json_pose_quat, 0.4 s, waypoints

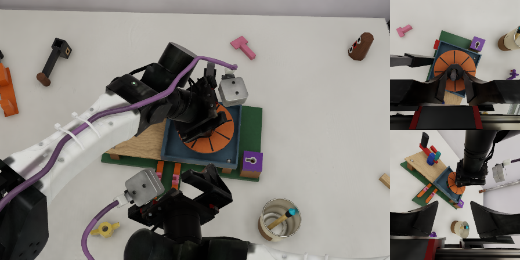R 222 0 186, 95 9 -29, 27 -72 64, 89. L 367 -35 132, 22 -68 -70, -97 -24 -7, 44. Camera -12 22 863, 44 -4 -90, -1 -100 4
{"right": {"position": [0.222, 0.000, 0.186], "rotation": [0.186, 0.735, 0.326, 0.564], "gripper": 0.089}, "left": {"position": [0.367, -0.035, 0.132], "rotation": [0.213, 0.719, -0.578, 0.322], "gripper": 0.044}}

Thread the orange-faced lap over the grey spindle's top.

{"right": {"position": [0.222, 0.000, 0.187], "gripper": 0.091}, "left": {"position": [0.370, -0.033, 0.115], "rotation": [0.213, 0.718, -0.579, 0.322], "gripper": 0.000}}
